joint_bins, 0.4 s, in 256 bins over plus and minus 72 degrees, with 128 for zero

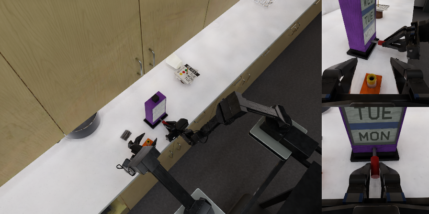R joints 53 57 13 61 -58 -20, 433 12 42, 93 -2 -38, -1 -100 1, 14. L joints 7 52 20 81 -76 -16, 425 148 87, 34 -92 -20, -94 -35 0, 65. Camera 29 487 1264, 35 -37 -86, -71 -70 1

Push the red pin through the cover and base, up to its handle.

127 129 126 128 129 127 0 128 128 128 128 128 128 254
